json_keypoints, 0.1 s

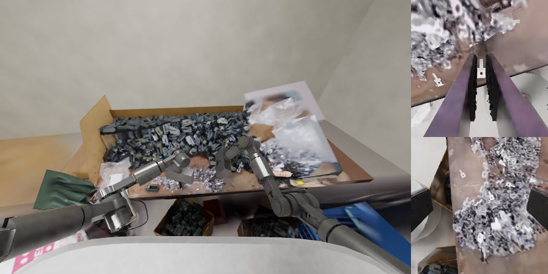R 586 -31 126, 2 49 -87, 100 -2 1, 94. L 551 152 37, 0 0 -100, -25 -97 0, 7. Base. Camera 58 1 858, 77 0 -64, 1 -100 1
{"right": {"points": [584.0, -89.9, 230.4, 529.3, -29.6, 125.5, 643.2, -31.8, 126.7]}, "left": {"points": [550.5, 152.4, 157.1, 547.1, 138.8, 37.2, 553.9, 165.3, 37.1]}, "base": [0.0, 0.0, 0.000]}

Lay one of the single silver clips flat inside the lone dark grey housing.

{"right": {"points": [584.1, -90.0, 230.3, 529.5, -29.7, 125.4, 643.3, -32.0, 126.6]}, "left": {"points": [550.1, 152.1, 168.6, 547.6, 142.2, 48.6, 552.5, 161.6, 48.6]}}
